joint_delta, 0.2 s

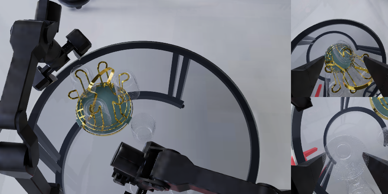R joints 70 66 50 -57 0 0, 80 -6 113, 10 28 -95, 94 -34 0, 74. L joints -2 99 105 -78 2 -47, 368 210 226, 30 -4 -95, 67 -70 24, 82. Camera -107 -36 952, 47 2 -88, 4 -100 0

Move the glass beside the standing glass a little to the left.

R500500501500500500479 L551323364576483671499
